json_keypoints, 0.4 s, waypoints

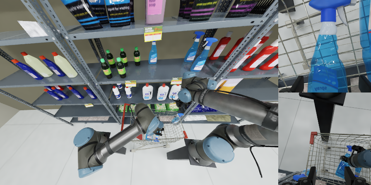R 293 -323 -163, -35 -10 -93, -26 97 0, 50. L 254 -162 -712, 8 -1 -100, 14 99 0, 87. Camera -81 -12 479, 65 11 -75, 9 -99 -7
{"right": {"points": [334.5, -311.2, -50.5, 301.9, -356.4, -162.4, 284.0, -289.2, -162.7]}, "left": {"points": [244.2, -160.9, -592.0, 261.0, -109.4, -711.7, 246.3, -215.6, -711.5]}}

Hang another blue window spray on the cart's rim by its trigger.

{"right": {"points": [316.4, -297.5, -21.6, 291.1, -348.6, -132.8, 260.6, -285.7, -132.8]}, "left": {"points": [244.6, -161.1, -591.9, 261.3, -109.3, -711.6, 246.5, -215.9, -711.5]}}
